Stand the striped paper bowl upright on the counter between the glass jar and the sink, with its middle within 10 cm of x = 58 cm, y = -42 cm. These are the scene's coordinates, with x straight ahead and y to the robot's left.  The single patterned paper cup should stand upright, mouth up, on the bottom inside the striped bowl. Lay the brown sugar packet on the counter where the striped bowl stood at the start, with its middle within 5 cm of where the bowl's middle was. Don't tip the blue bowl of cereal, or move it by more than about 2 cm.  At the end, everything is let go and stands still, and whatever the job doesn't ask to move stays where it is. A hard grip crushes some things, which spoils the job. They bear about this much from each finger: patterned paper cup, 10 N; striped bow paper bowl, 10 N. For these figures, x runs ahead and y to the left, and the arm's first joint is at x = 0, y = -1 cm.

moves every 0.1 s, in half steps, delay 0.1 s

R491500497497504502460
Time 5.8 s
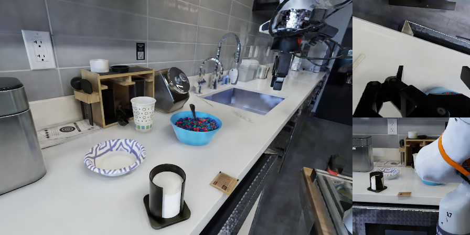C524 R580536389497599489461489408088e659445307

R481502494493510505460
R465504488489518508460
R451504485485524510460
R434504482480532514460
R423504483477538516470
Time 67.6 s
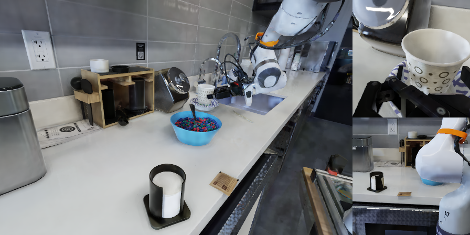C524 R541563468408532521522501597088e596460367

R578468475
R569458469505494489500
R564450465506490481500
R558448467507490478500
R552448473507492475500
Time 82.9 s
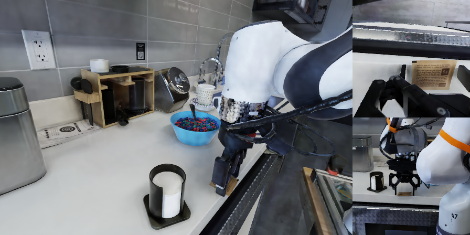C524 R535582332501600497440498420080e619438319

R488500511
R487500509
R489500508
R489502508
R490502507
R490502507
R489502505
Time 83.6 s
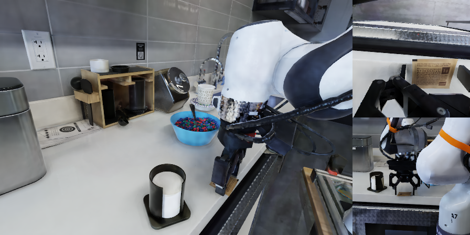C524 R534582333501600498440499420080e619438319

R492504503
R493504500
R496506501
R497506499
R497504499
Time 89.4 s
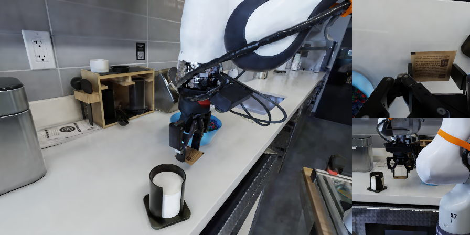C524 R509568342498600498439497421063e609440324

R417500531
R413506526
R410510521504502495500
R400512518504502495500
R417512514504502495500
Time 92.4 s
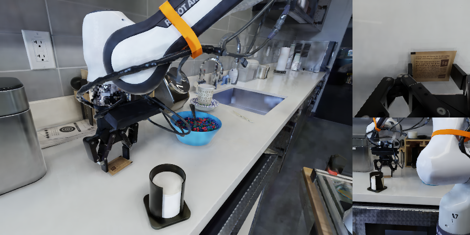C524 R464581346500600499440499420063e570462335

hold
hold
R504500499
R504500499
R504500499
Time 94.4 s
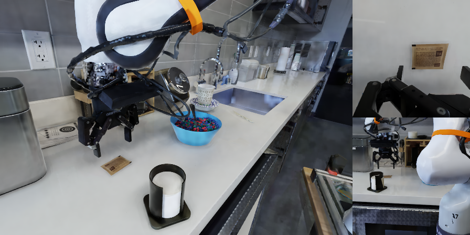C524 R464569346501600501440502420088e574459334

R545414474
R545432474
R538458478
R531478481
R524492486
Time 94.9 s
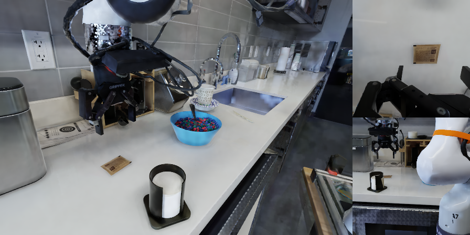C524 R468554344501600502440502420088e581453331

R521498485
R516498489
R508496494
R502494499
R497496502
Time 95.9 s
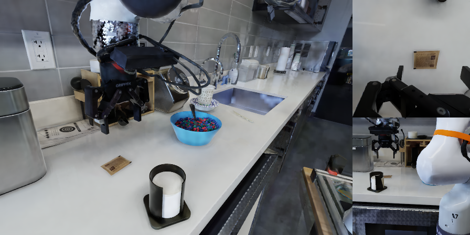C524 R471553343501600500440500420088e584451331

R496502498
R497502499
R497502499
R498502501
R498502501
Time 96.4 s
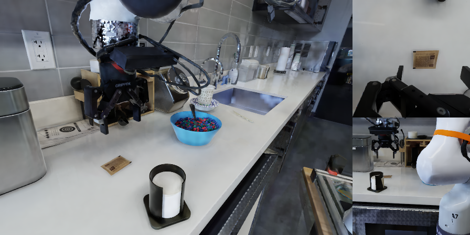C524 R471553342500600500440500420088e584451331

R498502501
R498502501
R498502501
hold
hold
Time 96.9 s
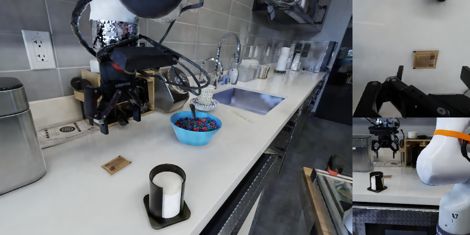C524 R471553342500600500440500420088e584451331

hold
hold
hold
hold
hold
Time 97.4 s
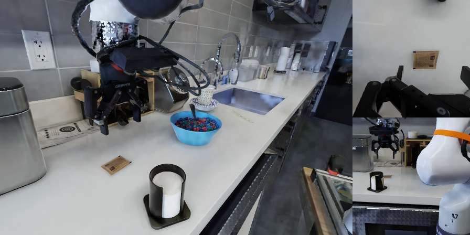C524 R471554342500600499440500420088e584451331

done
